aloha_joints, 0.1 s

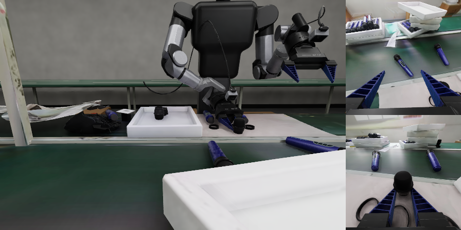R joints -43 -16 103 -81 42 80 30, 366 11 21, 93 20 -30, 21 -98 0, 38. L joints -8 8 8 -137 14 84 91, 438 228 219, 79 -10 -60, -12 -99 1, 103. Camera 1073 -229 262, -97 -3 -26, -3 100 0
[-0.139, 0.142, 0.133, -2.390, 0.236, 1.470, 1.596, 1.00, -0.758, -0.273, 1.805, -1.417, 0.735, 1.403, 0.515, 0.37]

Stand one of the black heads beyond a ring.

[-0.139, 0.142, 0.133, -2.390, 0.236, 1.470, 1.596, 1.00, -0.764, -0.301, 1.806, -1.466, 0.738, 1.411, 0.510, 0.50]
